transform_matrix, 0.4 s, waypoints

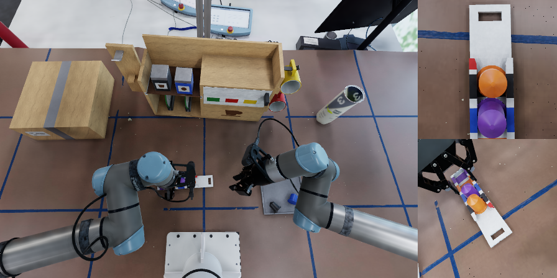R 289 -119 82, -11 58 -81, 81 -41 -41, 43. L 301 119 17, -1 0 -100, -100 -4 1, 47. Camera 196 -10 811, 34 -2 -94, -2 -100 2
right matrix: 0.573 0.812 -0.112 0.289 0.700 -0.414 0.582 -0.119 0.426 -0.412 -0.805 0.082; gripper: 0.043
left matrix: 0.043 -0.999 -0.006 0.301 -0.999 -0.043 -0.001 0.119 0.000 0.006 -1.000 0.017; gripper: 0.047

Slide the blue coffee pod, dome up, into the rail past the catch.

right matrix: 0.892 0.331 -0.307 0.270 0.439 -0.796 0.417 -0.221 -0.106 -0.507 -0.856 0.083
left matrix: 0.043 -0.999 -0.007 0.301 -0.999 -0.043 -0.002 0.119 0.001 0.007 -1.000 0.017; gripper: 0.007
